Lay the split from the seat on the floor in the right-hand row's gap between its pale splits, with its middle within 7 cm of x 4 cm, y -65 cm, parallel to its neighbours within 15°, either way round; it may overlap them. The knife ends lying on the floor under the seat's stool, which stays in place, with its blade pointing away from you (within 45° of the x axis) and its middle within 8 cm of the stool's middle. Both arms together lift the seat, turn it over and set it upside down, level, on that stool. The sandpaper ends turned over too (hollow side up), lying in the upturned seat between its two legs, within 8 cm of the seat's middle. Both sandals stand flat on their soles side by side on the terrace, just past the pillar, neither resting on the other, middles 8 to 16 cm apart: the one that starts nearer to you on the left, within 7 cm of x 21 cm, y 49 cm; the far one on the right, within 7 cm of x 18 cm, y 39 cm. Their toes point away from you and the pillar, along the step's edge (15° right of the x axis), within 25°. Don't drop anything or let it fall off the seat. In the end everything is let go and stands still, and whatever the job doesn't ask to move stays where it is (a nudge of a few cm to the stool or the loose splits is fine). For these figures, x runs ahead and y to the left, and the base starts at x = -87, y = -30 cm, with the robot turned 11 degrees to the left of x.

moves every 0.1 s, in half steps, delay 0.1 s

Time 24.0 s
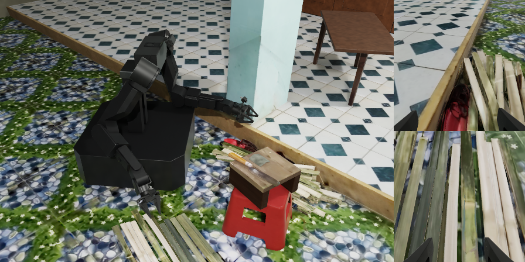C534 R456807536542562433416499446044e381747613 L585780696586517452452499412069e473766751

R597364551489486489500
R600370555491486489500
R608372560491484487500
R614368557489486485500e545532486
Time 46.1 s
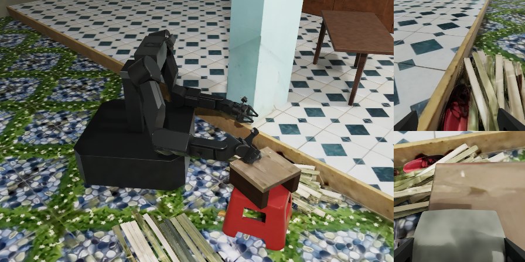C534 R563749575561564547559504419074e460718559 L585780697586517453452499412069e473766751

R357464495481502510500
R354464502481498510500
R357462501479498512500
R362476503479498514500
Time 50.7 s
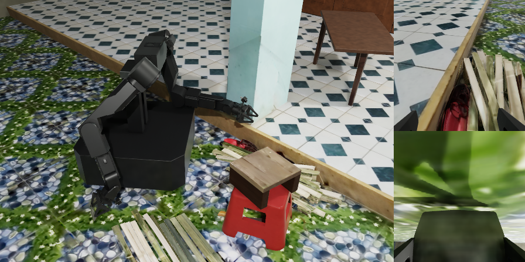C534 R368841571439572468548501412074e376732595 L585780696586517452452499412069e473766751

R505500491
R504500496
hold
hold
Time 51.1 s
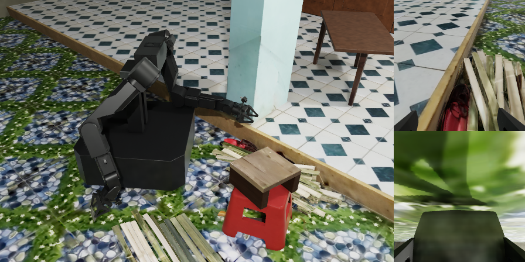C534 R369841570439572467548501412074e376732595 L585780696586517452452499412069e473766751

hold
R502502500500500500526
R502502500500500500526
R502502500500500500517
hold
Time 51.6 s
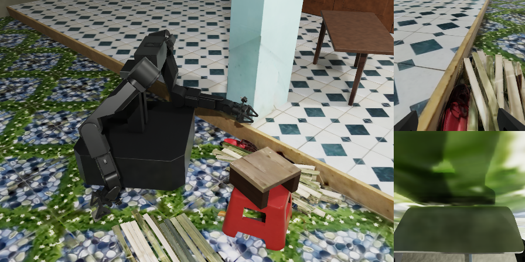C534 R369841570439572467548501412097e376732595 L585780696586517452452499412069e473766751

hold
hold
hold
R500468500
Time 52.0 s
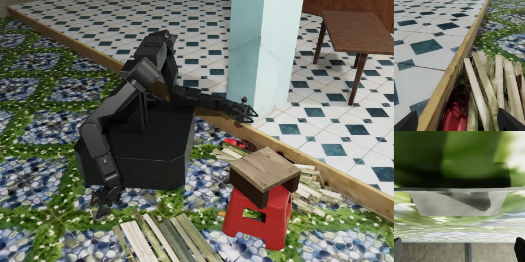C534 R369841570439572467548501412098e376731595 L585780696586517452452499412069e473766751

R500434500
R518394494501502488500
R529372493504506480500
R585384486504512461500
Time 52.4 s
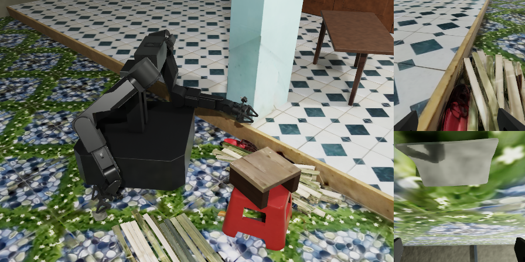C534 R373828570441576471543499410098e370722594 L585780696586517452452499412069e473766751

R625406482507518447500
R643424480506520439500
R637426479504520441500
R621426482507524445500
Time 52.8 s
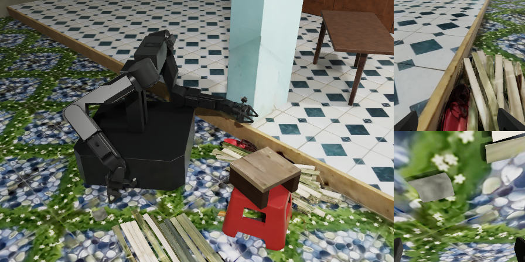C534 R397810567470594483526491404098e363708593 L585780696586517452452499412069e473766751

R621430484507524445500
R621430484507524445500
R621434486509526443500
R626440494507526443500
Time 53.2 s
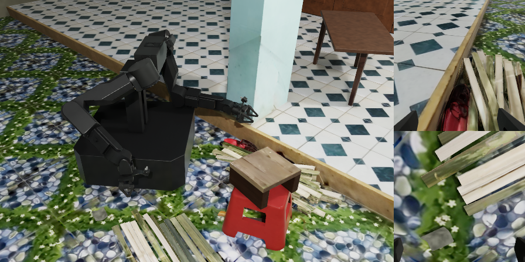C534 R427794564513599493503493400098e362708596 L585780696586517452452499412069e473766751

R631446502505526445500
R637458523503520449500
R638466537501514452500
R640478559500508456500
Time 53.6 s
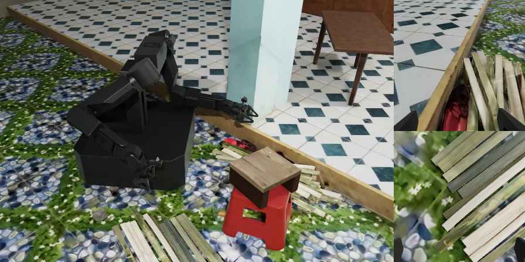C534 R451785564543590490487496401098e364718600 L585780696586517452452499412069e473766751

R634492576499506464500
R635498588499504466500
R637496589499502466500
R637496587499502466500
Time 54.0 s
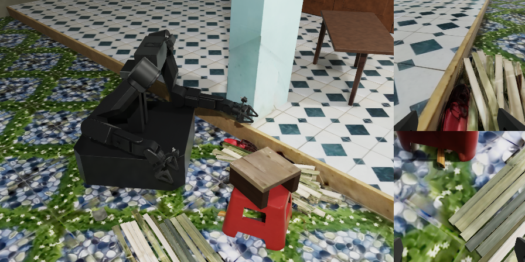C534 R478782575563576484481495402098e374738608 L585780696586517452452499412069e473766751

R635496586499502466500
R635500588501502466500
R633502588501502468500
R633506586501502470500
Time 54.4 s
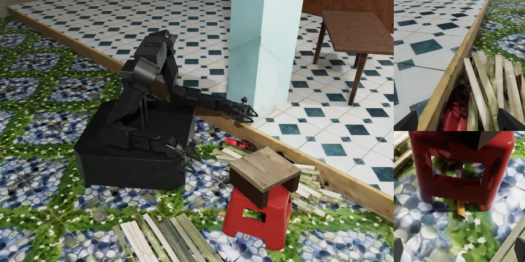C534 R505778588580556478477495403098e392756619 L585780696586517452452499412069e473766751

R631514586501502472500
R627518590502502474500
R622522595502504478500
R600526599504504484500
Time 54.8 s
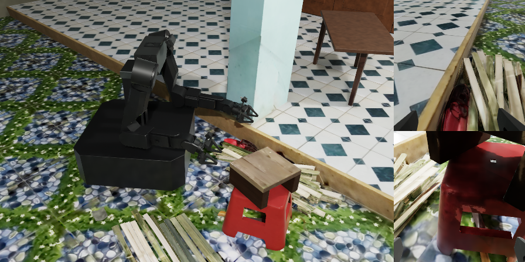C534 R534775603590533472472495404098e414767631 L585780696586517452452499412069e473766751

R584528600505504487500e570516543
R564530600503506494500e556510535
R560530607500502496500
R553526609502506496500
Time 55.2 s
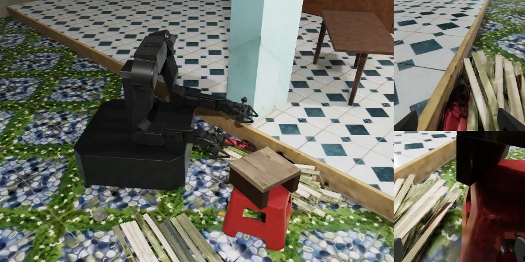C534 R547776616591524466466497406098e426770639 L585780696586517452452499412069e473766751

R550528620504508498500e558502559
R546528620504508500500e559500545
R550526622500502500500
R545524614502506498500
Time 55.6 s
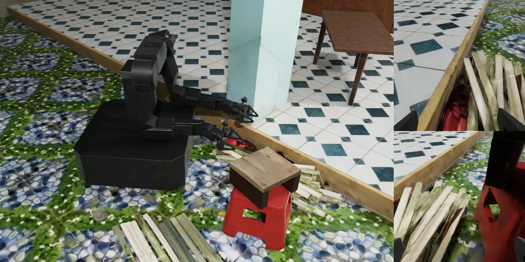C534 R556778633588519458457498410098e437770649 L585780696586517452452499412069e473766751

R528524588e542496524 Le500502500
R511522549503496506500e522504478 Le500502502
R514516543492498503500
R511516531e528500495 Le500502500
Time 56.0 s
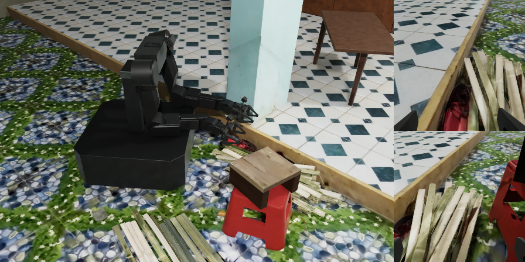C534 R561779645587518455454500411098e445769654 L585780697586517453452499412069e473766751

R519516556502498502500e537496505
R512506543e525500492 Le500502500
R512514537498498502500
R506512526
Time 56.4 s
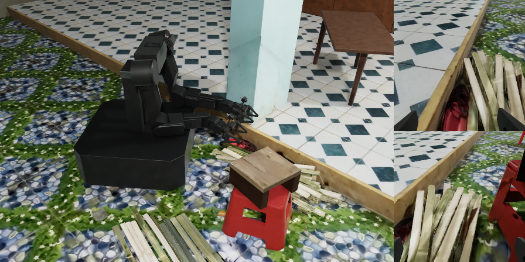C534 R563780650586517453452500412098e450769653 L585780696586517452452499412069e473766751

R504514522e510500499
R500510520e506500499
R502506520
R499508512
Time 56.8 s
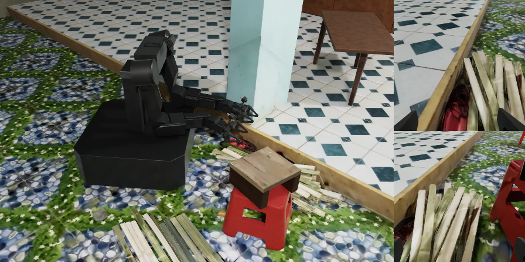C534 R564780652586517453452500412098e452769653 L585780696586517452452499412069e473766751

R499508510
R499508510
R499506506
R498504504
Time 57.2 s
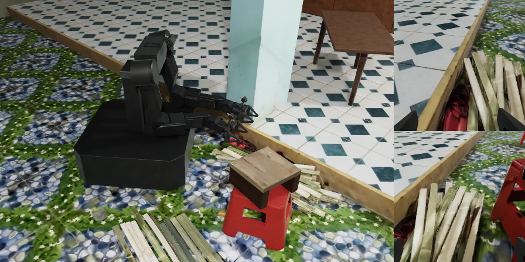C534 R564781653587518453453499412098e452769653 L585780696586517452452499412069e473766751

R500504502
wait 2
B501500494
B502499489
B502499484
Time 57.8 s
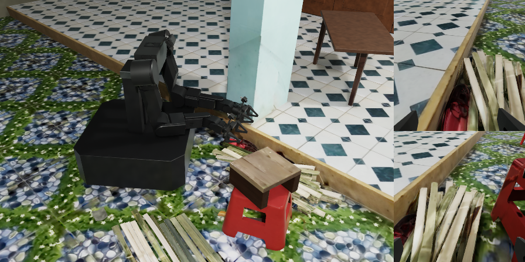C534 R564781653587518453453499412098e452769653 L585780696586517452452499412069e473766751

B503498481
B504498480
B504497480
B504497480
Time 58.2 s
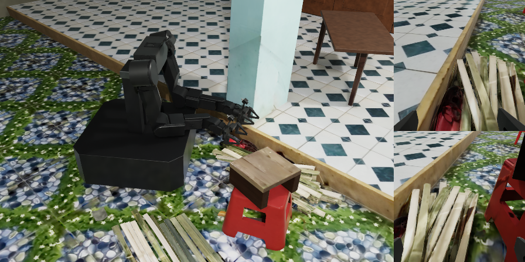C534 R563781647585518450450499414098e451769651 L586780690584517449449499414069e476766749

B504497480
B504497480
B504497480
B504497480
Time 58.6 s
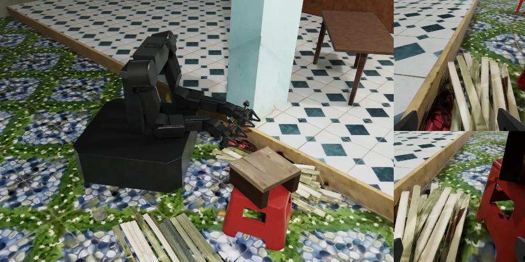C534 R562781640583518447446499416098e450769649 L586780682582517446445499416069e479766745

B504497480
B504498480
B504498481
B504497481
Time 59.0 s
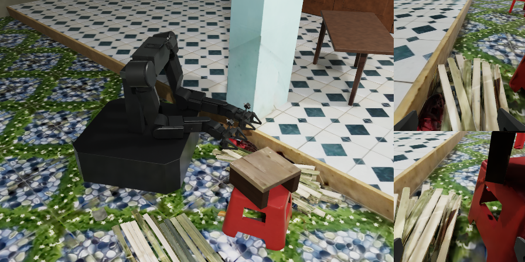C534 R560781634580518443443499418098e449769647 L587780675580517443442499419069e482766742

B504497480
B504497480
B504497480
B504497480
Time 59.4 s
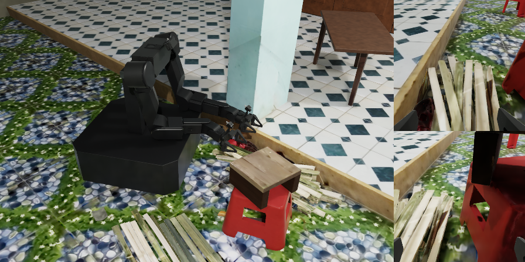C534 R559781629579518441440499420098e449769645 L586780668578517440439499421069e484766739

B504497480
B504497480
B505498480
B505498480
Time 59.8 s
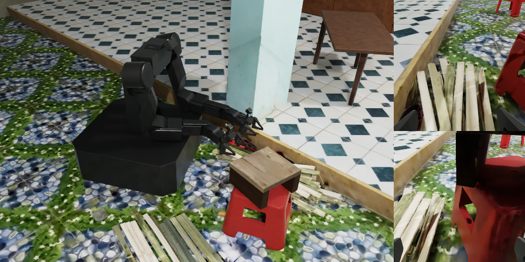C534 R557781622576518438437499422098e447769643 L586780661576517437436499423069e487766736

B505498480
B504497481
B504497481
B504497480
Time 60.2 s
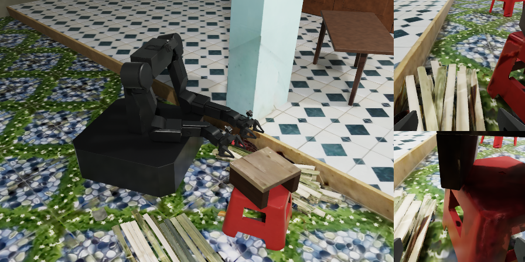C534 R555781616574518435434499425098e447769642 L586780654573517434433499426069e489766733

B504497480
B504497480
B504498480
B504498480
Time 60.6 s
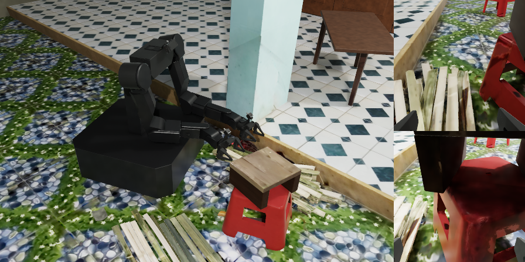C534 R553781610571518432431499428098e445769640 L585780647570517431430499428069e491766729

B504498480
B505497480
B505497480
B505497480
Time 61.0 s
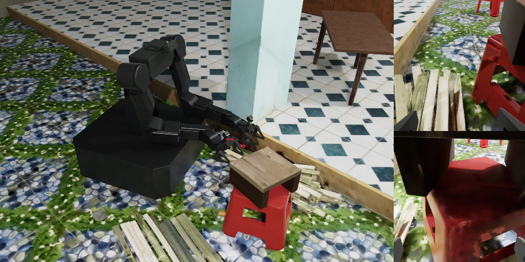C534 R550781605568518429428499430098e444769638 L584780639568517429428499431069e493766726

B504497480
B504498481
B504498481
B504498480
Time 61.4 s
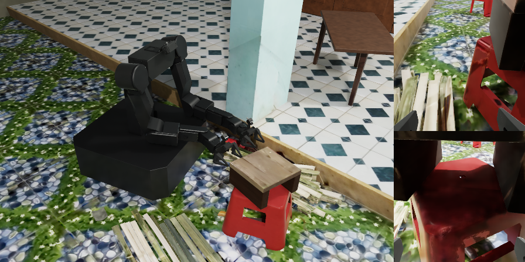C534 R548781599566518427426499433098e443769636 L582780632565517426425499434069e496766722

B504498480
B504497480
B505497480
B505497480
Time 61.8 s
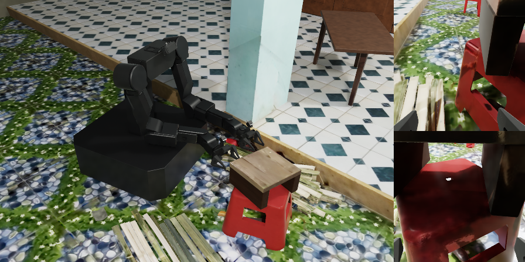C534 R545781593563518424423499436098e441769635 L581780625562517424422499437069e497766718

B505498480
B504498480
B504498480
B504498480
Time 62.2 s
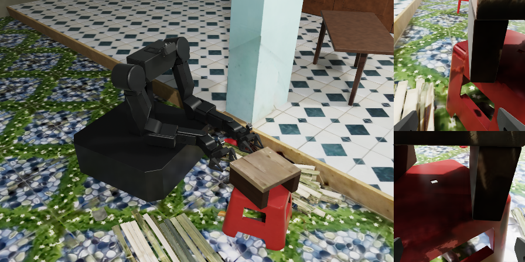C534 R541781588560518422421499439098e440769633 L579780618559517421420499440069e499766714

B504497480
B504498486
B503498492
hold
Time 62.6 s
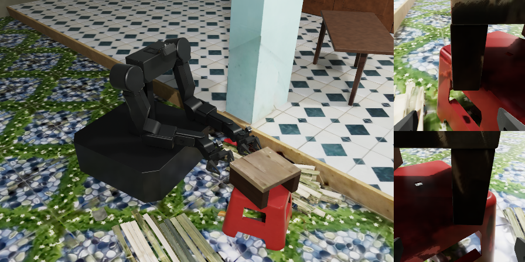C534 R538781583557518420419499442098e438769632 L577780612556517419418499443069e500766711

hold
hold
hold
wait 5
R508500483500502500471 L512506478500502500500
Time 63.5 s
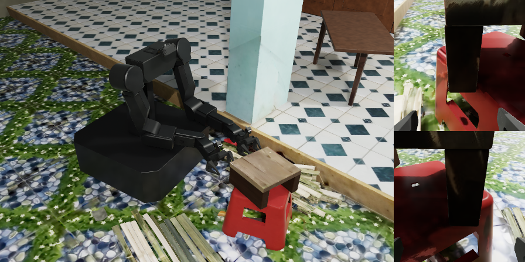C534 R538781582557518419418499442098e439769631 L576780611556517419418499443069e501766709

R516500466502504499471 L523508455
R527496450502504499483e534494438 L535508431503504501500
R527494438499506498500e537492423 L533508420
R519492459492500503500e520494433 L512510440e530484450
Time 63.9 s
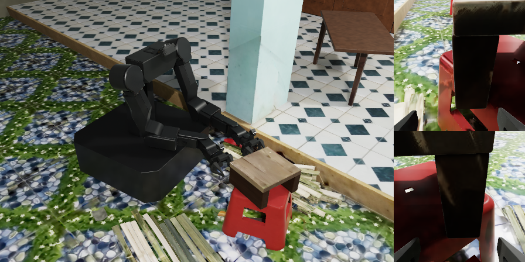C534 R542781574554519418416501445068e443767625 L584779603555516418417501444069e508763704

R520502464 L510516444501504506500
R533504463 L517516440
R528506451 L519512436
R522496448e527484445 L515498441
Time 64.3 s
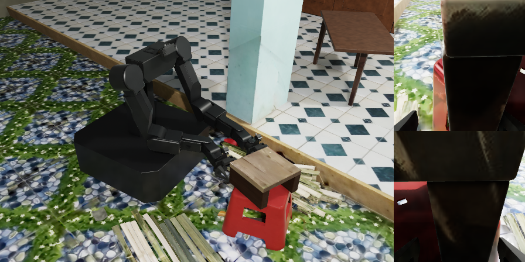C534 R546781569555519418417500444068e447766617 L588781596554518418417500445069e514759696

R507502470e512492459 L499510465
R501502487493498504500 L490518480
L486512485
R500504504 L486508485
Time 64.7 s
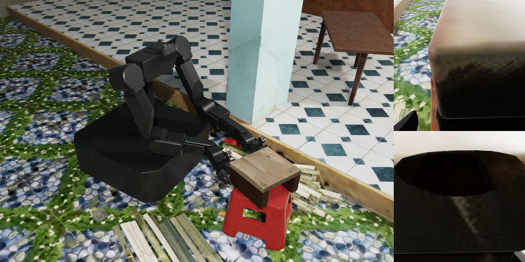C534 R548781563553519418416500446068e450764610 L590780592554518418417499445069e518756692

R500502504 L486506485
R500504504 L486508485
R499504503 L489504486
L493504493
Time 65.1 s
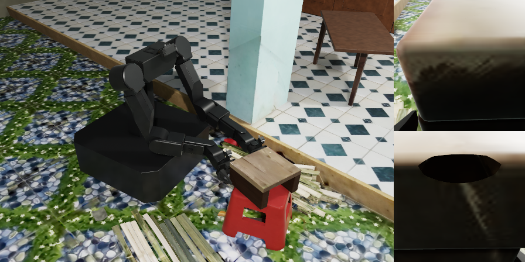C534 R548780563554519418416500445068e450764610 L589781591554518418416499445069e518756691

hold
hold
hold
Re504494472
Re507486444
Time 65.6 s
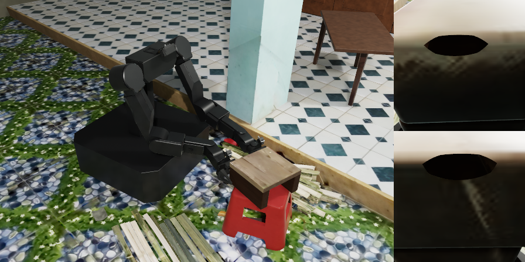C534 R548781564553519418416500446068e451763609 L589781590553518417416499446069e517756691

R506490494494496499500e511478424
R506486487e519470422
R503492498e523466424
R500500507e522468437
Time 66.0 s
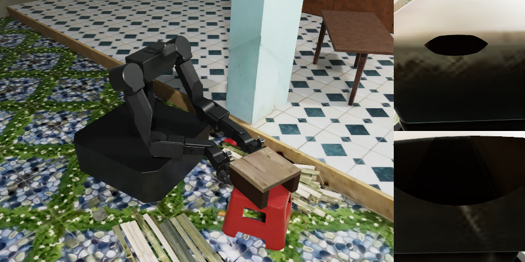C534 R549781563554518418416501445068e452760599 L589781590553518417416499446069e517756691

R494504501
R490510495
R488512496
R493510497
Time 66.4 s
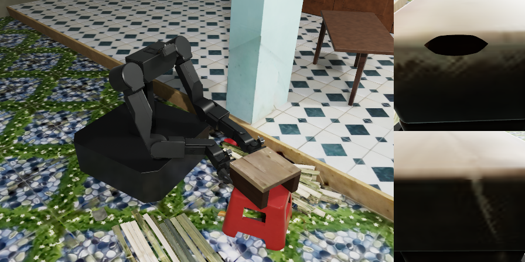C534 R549780564555517418417500445068e454758594 L589781590553518417416499446069e517756691

R498506497
R500506500
R498506501
R497508499
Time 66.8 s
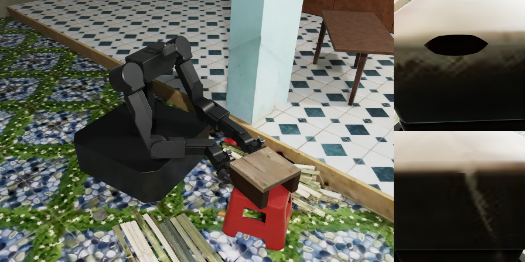C534 R549780563554517418417500445068e454757592 L589781590553518417416499446069e517756691

R497504499
R499504498
hold
hold
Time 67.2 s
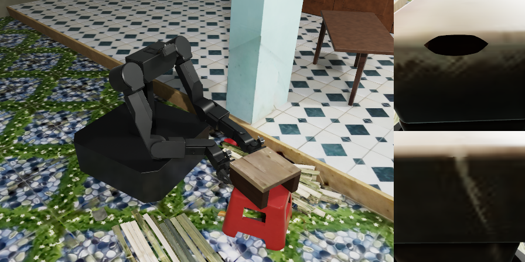C534 R548781563554518418416500445068e454756592 L589781590553518417416499446069e517756691

R500502500500502500495 L502502499500500500495
R500502500500502500495 L500502500500500500495
R501502502501500502490 L500502500500500500490
R501502502501500502490 L500502500500500500490
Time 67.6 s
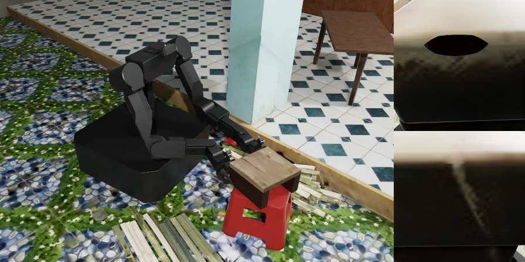C534 R548780563554518418416500445062e454756592 L589781590553518417416499446063e517756691

R501502502500500500490 L500502500500500500490
R500502500500500500490 L500502500500500500490
R500504500500500500490 L500502500500500500490
R500502500500500500490 L500502500500500500490
